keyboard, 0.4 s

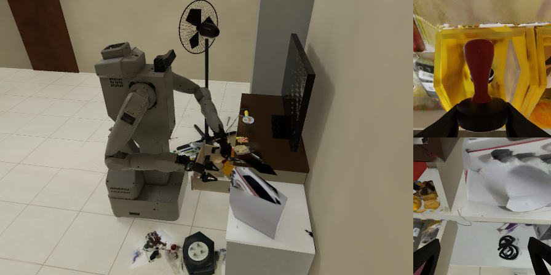R 59 1105 1219, 93 35 -12, -13 -1 -99, 89. L 161 1204 1505, 36 93 -6, 20 -1 98, 43. Camera 1641, 0 56 83, 100 0 0

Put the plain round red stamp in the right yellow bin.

L> d2 r1 x43
